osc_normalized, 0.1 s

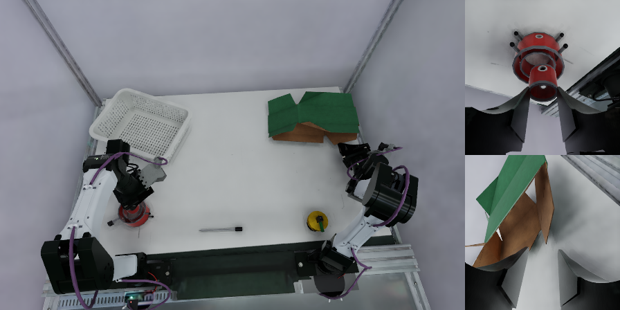R 410 -463 57, 95 -15 -26, -30 -60 -74, 45. L 216 327 119, 3 -10 -99, -85 -53 3, 41. Camera -85 13 959, 48 -3 -88, -6 -100 0

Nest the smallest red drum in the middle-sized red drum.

[0.000, 0.000, 0.000, 0.000, 0.000, 0.000, 0.02, 0.000, 0.018, -0.008, 0.001, -0.006, -0.011, 1.00]
